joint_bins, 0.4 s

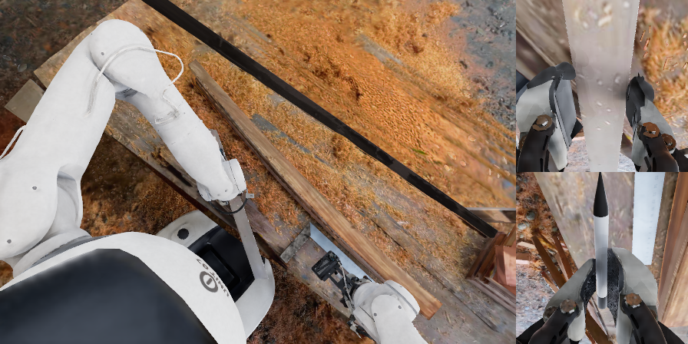R joints 20 -30 -44 -118 -29 -25 57, 308 -271 132, 1 0 -100, 100 -1 1, 8. L joints 1 -57 40 -114 -137 15 50, 244 144 56, 1 0 -100, 92 -39 1, 36. Camera 232 10 959, 13 14 -98, 74 -67 0

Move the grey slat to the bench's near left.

103 98 147 127 136 156 138 4 126 169 140 113 147 128 120 0
